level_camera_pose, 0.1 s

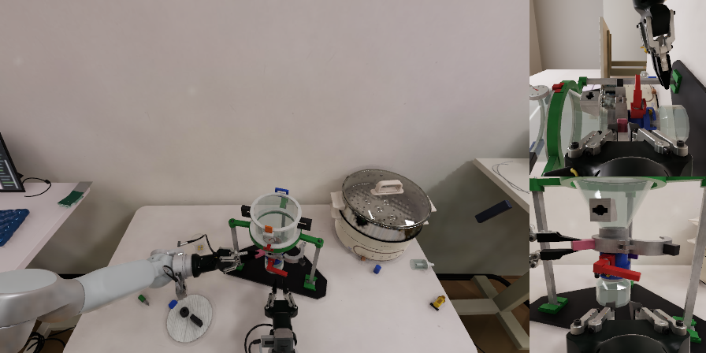R 38 757 386, 0 26 97, 100 1 0, 20. L -34 680 431, 98 0 19, 0 100 -1, 14. Camera 833, -1 65 76, 100 1 0
R510689347500526597600501500020 L491670358598500519500600499014

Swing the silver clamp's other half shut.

R519687344498524597600501502000 L491670358598500520500600499000
